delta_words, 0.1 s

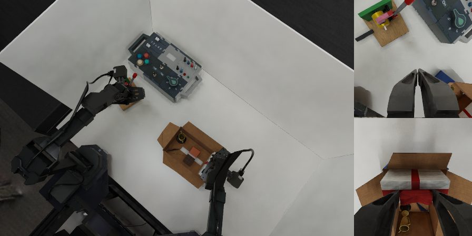R 158 1096 36, 0 100 -1, -61 -1 -79, 52. L -176 1016 310, 16 97 20, 98 -18 7, 0. Camera 1269, 1 98 22, 100 -1 0

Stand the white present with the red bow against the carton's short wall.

R left 1 down 32 tipaway 0 close 13 L right 0 open 1
